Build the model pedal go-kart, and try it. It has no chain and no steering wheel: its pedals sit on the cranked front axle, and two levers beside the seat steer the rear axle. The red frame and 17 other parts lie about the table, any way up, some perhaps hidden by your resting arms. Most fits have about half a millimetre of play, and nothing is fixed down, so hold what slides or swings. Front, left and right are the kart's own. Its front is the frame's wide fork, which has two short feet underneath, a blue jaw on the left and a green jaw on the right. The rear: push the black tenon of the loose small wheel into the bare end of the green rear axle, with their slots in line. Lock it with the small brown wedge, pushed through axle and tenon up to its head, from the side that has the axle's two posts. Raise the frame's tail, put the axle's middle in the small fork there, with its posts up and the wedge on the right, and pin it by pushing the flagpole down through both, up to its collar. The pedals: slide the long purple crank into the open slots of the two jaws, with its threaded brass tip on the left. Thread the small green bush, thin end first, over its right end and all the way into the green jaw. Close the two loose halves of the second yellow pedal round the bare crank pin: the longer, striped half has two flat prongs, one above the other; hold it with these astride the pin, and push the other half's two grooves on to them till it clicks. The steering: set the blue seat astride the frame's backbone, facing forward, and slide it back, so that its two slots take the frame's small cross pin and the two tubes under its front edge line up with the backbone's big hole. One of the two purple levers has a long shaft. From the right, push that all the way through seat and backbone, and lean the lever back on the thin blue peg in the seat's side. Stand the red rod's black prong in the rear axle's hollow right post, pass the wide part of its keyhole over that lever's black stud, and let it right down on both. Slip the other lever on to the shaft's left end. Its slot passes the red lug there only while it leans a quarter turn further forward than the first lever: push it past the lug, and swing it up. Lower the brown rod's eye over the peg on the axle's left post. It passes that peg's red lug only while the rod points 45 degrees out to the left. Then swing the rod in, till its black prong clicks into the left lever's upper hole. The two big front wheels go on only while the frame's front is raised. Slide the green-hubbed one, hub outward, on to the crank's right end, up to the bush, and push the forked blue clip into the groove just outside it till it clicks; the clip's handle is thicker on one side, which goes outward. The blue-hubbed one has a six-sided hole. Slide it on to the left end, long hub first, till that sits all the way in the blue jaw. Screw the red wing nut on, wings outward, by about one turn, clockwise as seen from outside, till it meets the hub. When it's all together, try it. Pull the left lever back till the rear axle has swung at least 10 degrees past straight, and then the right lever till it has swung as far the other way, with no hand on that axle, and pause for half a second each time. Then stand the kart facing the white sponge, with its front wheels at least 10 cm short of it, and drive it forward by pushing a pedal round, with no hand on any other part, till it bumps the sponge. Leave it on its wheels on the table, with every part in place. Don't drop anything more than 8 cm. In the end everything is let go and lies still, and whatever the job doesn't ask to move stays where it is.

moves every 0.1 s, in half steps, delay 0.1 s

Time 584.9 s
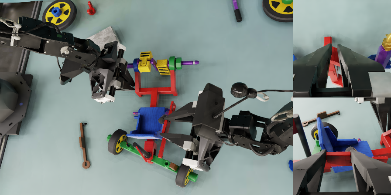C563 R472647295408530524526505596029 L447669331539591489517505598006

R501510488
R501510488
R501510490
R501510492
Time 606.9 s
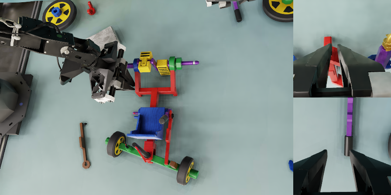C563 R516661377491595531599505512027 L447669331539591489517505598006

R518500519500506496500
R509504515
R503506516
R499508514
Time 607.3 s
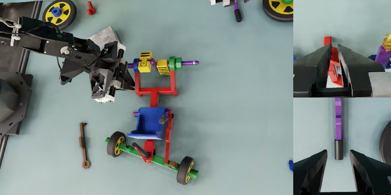C563 R519663379494595530599503510027 L447669331539591489517505598006

R499508514
R499504512
R501498510
R501496508
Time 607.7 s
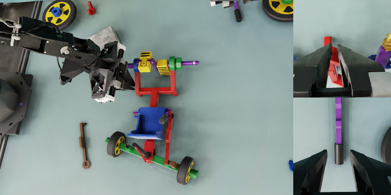C563 R518665380494595530599503510027 L447669331539591489517505598006

R501496508
R501496508
R501494508
R501494508
R501494508
R501494508
R501494508
R501492508
R501494508
R501492508
R501494508
R501492508
R501494508
R501494506
R502494504
R502494504
R502496504
R502494504
R502494504
R502494504
R502496504
R502494504
R502496502
R502496502
R502496502
R502496502
R502496502
R502496502
R501506506502502498500
R499514512
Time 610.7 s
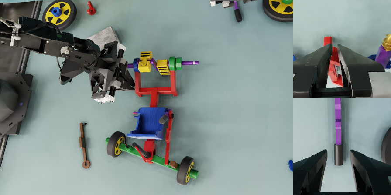C563 R519665380495595531600503509027 L447669331539591489517505598006

R497514510
R497516510
R495516512
R495518512
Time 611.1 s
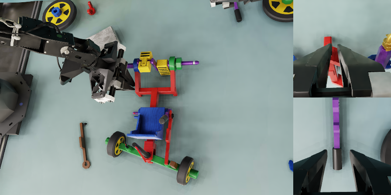C563 R519667381496595531600502509027 L447669331539591489517505598006

R495512510
R495510510
R493510511
R493512511
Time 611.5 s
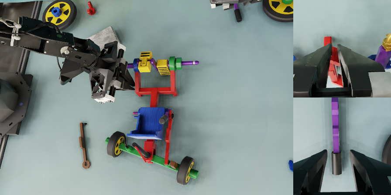C563 R519670382496595531600502509027 L447669331539591489517505598006

R495512510
R495510508
R495504508
R497502506
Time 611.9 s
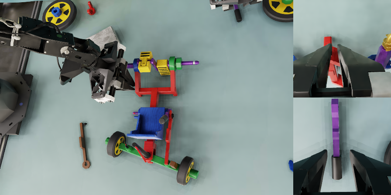C563 R519671383496595531600502509027 L447669331539591489517505598006

R495500506
R495500506
R496502504
R496502504
R496502504
R496502504
R496502504
R496500504
R498498504
hold
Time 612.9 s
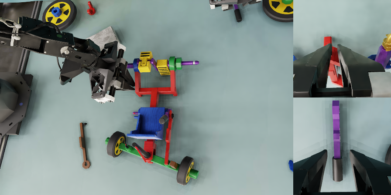C563 R518672383496595531600502509027 L447669331539591489517505598006

hold
hold
hold
hold
R500498500
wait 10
R500500500
R498502500
hold
hold
hold
hold
R498504500502500498500
R496506500
R496506500
R496506496
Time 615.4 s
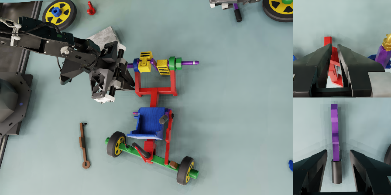C563 R519672384496595532600501508027 L447669331539591489517505598006

R496506496
R496504496
R496504496
R496504494
R496504496
R496504496
R496504496
R496504496
R496504496
R496502494
R496500498
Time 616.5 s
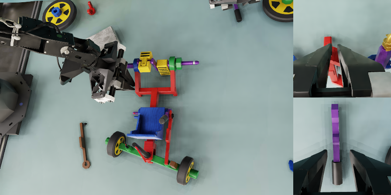C563 R518672384497595532600501508027 L447669331539591489517505598006

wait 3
R502506500
R500508500
R500510502
R500510504
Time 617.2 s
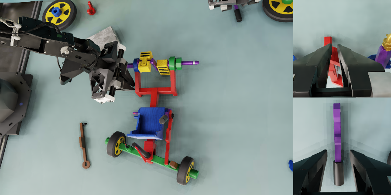C563 R518673384496595532600501508027 L447669331539591489517505598006

R500510504
R502510504
R502508504
R502508504
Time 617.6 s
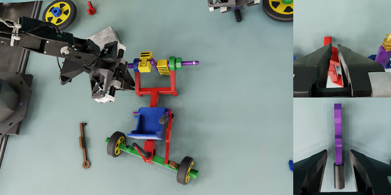C563 R518675384496595532600501509027 L447669331539591489517505598006

R502506504
R504502504
R504500504
R504500504
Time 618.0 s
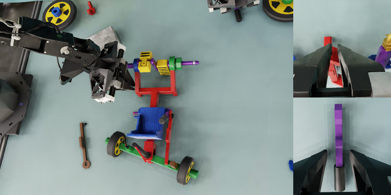C563 R518676384496595532600501509027 L447669331539591489517505598006

R504500504
R504500504
R504500504
R504500504
R504500504
R502500502
R504500502
hold
R504500502
R502500502500500500473
R502500504500500500473
R504500502500500500487
R504500502500502500494
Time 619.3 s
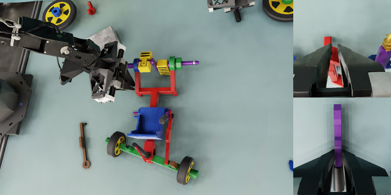C563 R517676384496595532600501509007 L447669331539591489517505598006

R504500502500500500494
R504500502500500500494
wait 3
R504500500
R504500500
hold
hold
L490490501
L482480502
L478466504504508498500
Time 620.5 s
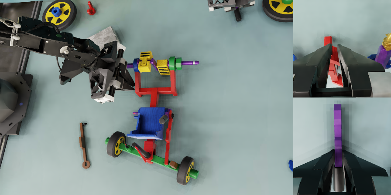C563 R518676385496595532600501509007 L447668331539591489518505598006

L476456506508516495500
R500478500 L491454509513526491500
R500458500 L503456512517534488500
R496450494494510504494 L511460513519536486508
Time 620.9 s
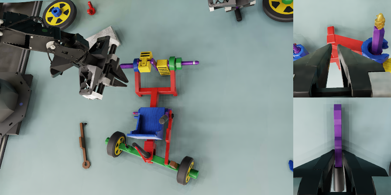C563 R518675384497595531600500509007 L444661331541591489530498595006

R489454491491522507494 L519458514519536484508
R483464483485530511494 L525456514519536484509
R478472478479532512494 L527454514521536484505
R472478474477534514494 L527452514521534484507
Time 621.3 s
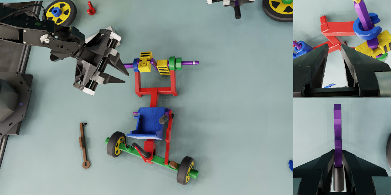C563 R518669381497597524600504496007 L446655332545589489552484584016

R468480473475534514494 L527450514523534482505
R465480471475534514494 L525450514523534484507
R463480467473532514494 L525450514523536484505
R461480463471530513494 L525448514523536484508
